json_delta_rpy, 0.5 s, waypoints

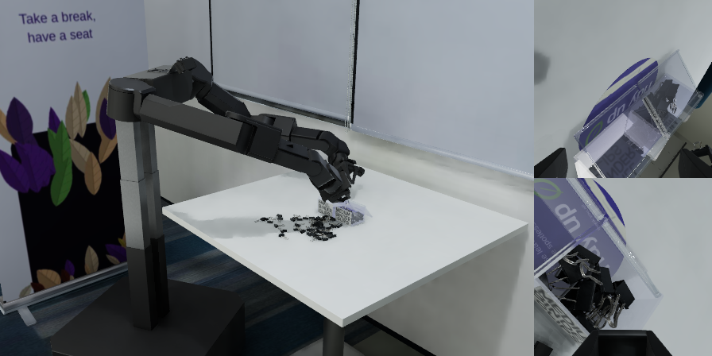R 637 51 100, 31 69 -66, 80 19 57, 23. L 598 263 58, 40 -72 -56, 62 -24 75, 60. Camera 987 -1670 802, -32 88 -34, 94 34 0

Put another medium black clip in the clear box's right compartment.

{"right": {"position": {"x": 3.6, "y": 0.4, "z": -6.0}, "rotation": {"roll": -0.9, "pitch": -0.4, "yaw": 0.5}, "grip": 0.19}, "left": {"position": {"x": 0.0, "y": 0.2, "z": 0.0}, "grip": 0.61}}
